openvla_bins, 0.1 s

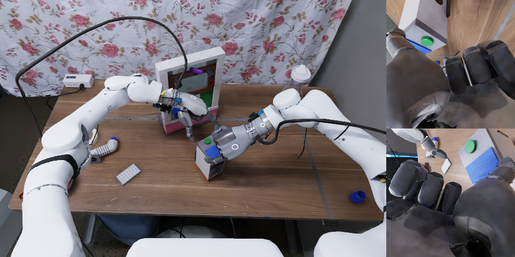R 88 65 867, -35 0 94, 85 -42 32, 91, tips -53 -118 233, -51 -226 233, -13 -144 135, 8 -147 132, 29 -154 129. L 33 19 918, 16 79 59, 86 -41 31, 84, tips -71 119 225, -74 220 224, -25 147 126, -5 153 128, 13 161 121. Camera 968, 2 -59 -81

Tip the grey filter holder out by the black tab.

126 127 136 127 127 126 255 128 128 128 128 128 128 128 128 128 128 128 128 128 128 128 128 128 128 128 128 128 230 128 128 128 128 128 128 128 128 128 128 128 128 128 128 128
